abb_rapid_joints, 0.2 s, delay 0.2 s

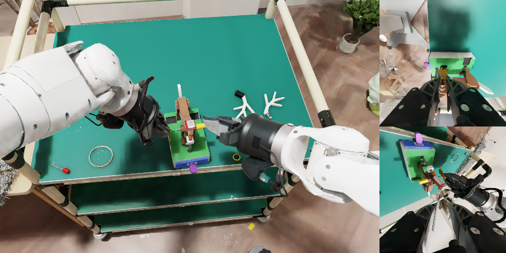R joints -1 -26 -20 -112 -60 -3 6, 504 -69 213, 63 65 -42, -40 74 55, 25. L joints -18 -79 58 -59 89 -7 48, 539 23 134, 5 -49 -87, 99 12 -1, 12. Camera 179 6 746, 51 -5 -86, -9 -100 1
T_ROB_R: MoveAbsJ [-0.5,-26.2,-19.5,-112.3,-60.2,-2.9,5.6], vmax, fine, tool0;
T_ROB_R: g_MoveTo 25.1;
T_ROB_L: MoveAbsJ [-17.5,-78.6,58.3,-59.1,89.1,-7.4,48.4], vmax, fine, tool0;
T_ROB_L: g_MoveTo 11.7;

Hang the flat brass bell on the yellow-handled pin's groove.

T_ROB_R: MoveAbsJ [-7.4,-26.7,-16.5,-113.1,-48.3,5.7,8.9], vmax, fine, tool0;
T_ROB_R: g_MoveTo 24.4;
T_ROB_L: g_MoveTo 0.0;
